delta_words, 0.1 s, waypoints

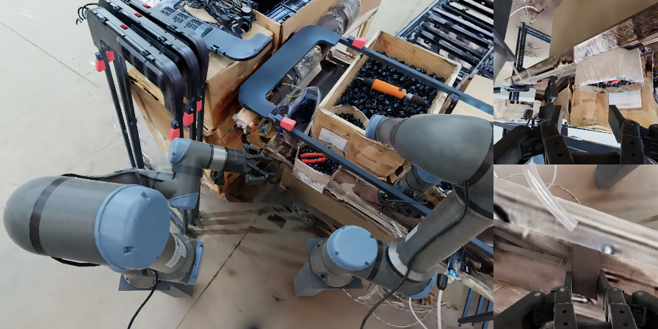R 496 988 381, 1 100 1, -94 0 34, 29. L 70 838 454, 87 48 7, -11 6 99, 53. Camera 1016, -1 87 49, 100 1 0

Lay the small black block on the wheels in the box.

R up 3 away 1 tipaway 0 close 29 L away 1 tipaway 1 close 1
